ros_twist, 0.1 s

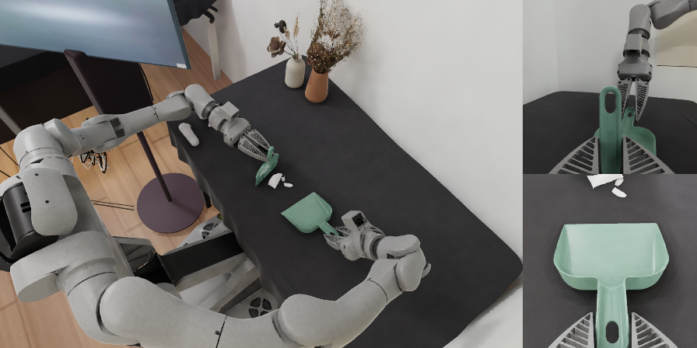R 578 -206 52, -1 59 -81, 100 2 0, 30. L 543 108 137, 27 -95 -13, -96 -28 0, 19. Camera 150 -450 1113, 29 44 -85, 83 -55 0

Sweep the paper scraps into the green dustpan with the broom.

right_twist: {linear: {x: 0.007, y: 0.005, z: 0.011}, angular: {x: 0.00, y: 0.00, z: 0.00}}
right_gripper: {position: 0.000}
left_twist: {linear: {x: 0.000, y: 0.000, z: 0.000}, angular: {x: 0.00, y: 0.00, z: 0.00}}
left_gripper: {position: 0.000}
